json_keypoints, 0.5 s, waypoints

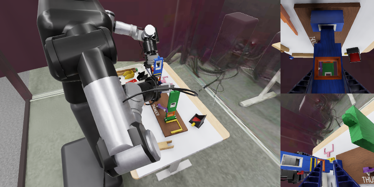R 324 -80 232, 84 38 -39, -7 -64 -77, 21. L 380 91 144, -8 -71 -70, 100 -10 -1, 52. Camera -19 -605 821, 26 64 -72, 92 -38 0
{"right": {"points": [223.2, -125.8, 278.9, 324.9, -66.8, 247.6, 322.2, -93.0, 216.1]}, "left": {"points": [389.4, 175.6, 228.3, 416.0, 87.4, 143.4, 344.4, 94.5, 144.1]}}

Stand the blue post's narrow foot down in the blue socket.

{"right": {"points": [223.1, -125.7, 278.9, 324.9, -66.9, 247.4, 322.1, -92.8, 216.3]}, "left": {"points": [389.1, 174.3, 224.7, 396.1, 87.9, 140.2, 364.5, 90.9, 140.5]}}
